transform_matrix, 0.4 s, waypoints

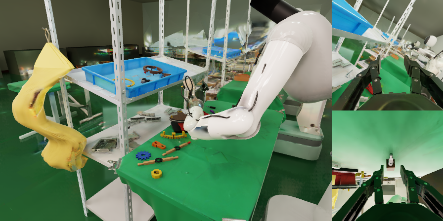R 203 -198 54, 16 74 -65, -98 21 1, 36. L 403 -66 289, 33 -92 20, -83 -19 52, 50. Camera 2 988 551, 47 -81 -35, -86 -51 0
right matrix: -0.146 -0.977 0.156 0.203 -0.633 0.213 0.744 -0.198 -0.760 0.010 -0.649 0.054; gripper: 0.036
left matrix: 0.444 -0.832 0.333 0.403 0.343 -0.185 -0.921 -0.066 0.828 0.523 0.203 0.289; gripper: 0.050

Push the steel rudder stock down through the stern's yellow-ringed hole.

right matrix: -0.146 -0.977 0.156 0.203 -0.633 0.214 0.744 -0.198 -0.760 0.009 -0.650 0.054; gripper: 0.034
left matrix: 0.448 -0.822 0.351 0.412 0.366 -0.189 -0.911 -0.080 0.815 0.537 0.216 0.298; gripper: 0.051
